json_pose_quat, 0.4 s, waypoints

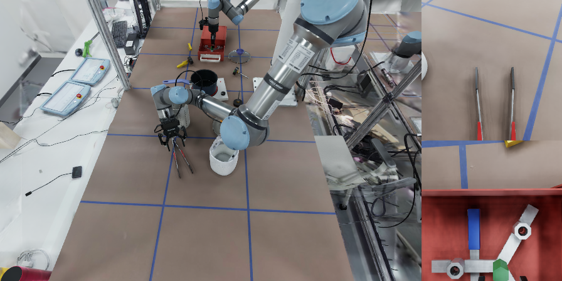R 414 -447 64, 0 0 -100, -5 -100 0, 40. L 574 508 65, -25 55 -80, 91 41 0, 75. Camera 369 1119 1017, 3 -57 -82, -100 -4 0
{"right": {"position": [0.414, -0.447, 0.064], "rotation": [0.001, 1.000, -0.025, 0.001], "gripper": 0.040}, "left": {"position": [0.574, 0.508, 0.065], "rotation": [0.267, -0.516, -0.795, -0.172], "gripper": 0.075}}

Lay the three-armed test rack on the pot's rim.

{"right": {"position": [0.424, -0.446, 0.044], "rotation": [0.001, 1.000, -0.024, 0.002]}}
